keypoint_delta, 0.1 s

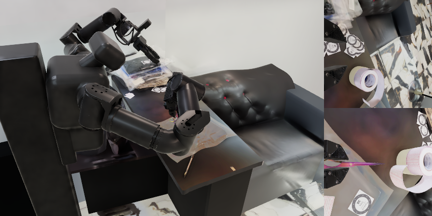R 76 776 1136, 13 84 53, 97 0 -23, 15. L -24 633 1479, 71 71 -3, -4 0 -100, 45. Camera 844, 0 54 84, 100 0 0

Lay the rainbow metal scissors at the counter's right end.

R526499450532500494502500495 L500500500500500495500500504
